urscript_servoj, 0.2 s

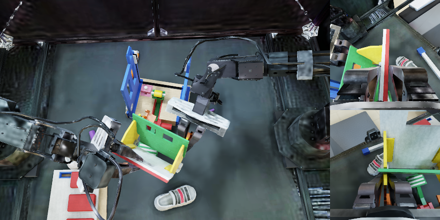R joints -12 0 18 44 66 92, -57 -66 199, -59 29 -75, 48 87 -4, 4. L joints -19 -16 27 17 28 6, -113 49 265, -13 -77 -62, -83 43 -35, 11. Camera -231 -17 837, 39 0 -92, -3 -100 -1
servoj([-0.2106, 0.0007, 0.3183, 0.7686, 1.1514, 1.6000]) # right
rq_move(237) # right
servoj([-0.3245, -0.2757, 0.4687, 0.2882, 0.4950, 0.0989]) # left
rq_move(211) # left

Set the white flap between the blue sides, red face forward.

servoj([-0.2091, -0.0014, 0.3167, 0.7680, 1.1527, 1.6043]) # right
rq_move(163) # right
servoj([-0.3246, -0.2756, 0.4687, 0.2895, 0.4948, 0.0989]) # left
rq_move(255) # left
